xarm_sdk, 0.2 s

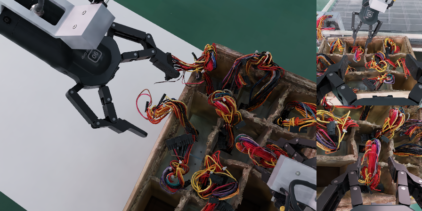R 503 -70 305, 21 64 -74, 90 17 40, 47. L 422 96 462, 16 -90 -42, -99 -17 0, 95. Camera 255 -17 999, 28 21 -94, 59 -80 0
right.set_servo_cartesian([503.5, -69.8, 304.9, 151.9, -32.5, 116.6])
right.set_gripper_position(418)
left.set_servo_cartesian([421.6, 95.7, 461.8, -179.9, -65.4, -80.2])
left.set_gripper_position(850)

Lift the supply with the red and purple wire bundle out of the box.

right.set_servo_cartesian([508.6, -51.2, 284.3, 152.1, -32.6, 116.6])
right.set_gripper_position(409)
left.set_servo_cartesian([421.3, 95.8, 461.7, -179.9, -65.4, -80.1])
